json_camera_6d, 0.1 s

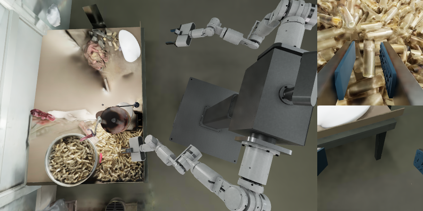R 81 -493 1395, -73 -14 67, 33 -93 16, 94. L -252 324 1390, -78 23 58, -17 -97 16, 26. Base. Camera 1466, 0 -15 -99
{"right": {"position": [0.081, -0.493, 1.395], "rotation": [-0.606, -0.338, -0.720, 0.326, -0.931, 0.163], "gripper": 0.094}, "left": {"position": [-0.252, 0.324, 1.390], "rotation": [-0.600, -0.027, -0.799, -0.165, -0.974, 0.156], "gripper": 0.026}, "base": [0.000, 0.000, 0.000]}

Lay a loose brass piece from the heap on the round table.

{"right": {"position": [0.081, -0.493, 1.395], "rotation": [-0.607, -0.338, -0.720, 0.326, -0.931, 0.162], "gripper": 0.094}, "left": {"position": [-0.257, 0.322, 1.389], "rotation": [-0.597, -0.022, -0.802, -0.168, -0.974, 0.151], "gripper": 0.026}, "base": [0.000, 0.000, -0.001]}
